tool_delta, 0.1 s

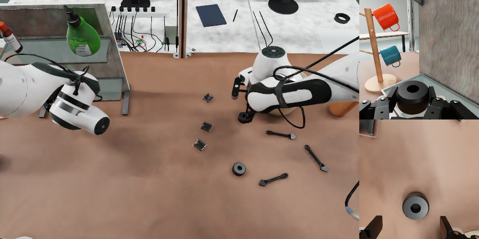R 303 832 547, 3 100 1, 26 -1 96, 88. L -526 734 589, -77 21 60, 62 0 79, 52. Camera 887, 0 85 53, 100 -1 0

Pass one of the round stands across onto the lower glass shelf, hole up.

R506505520502503500499 L497501527505500499459
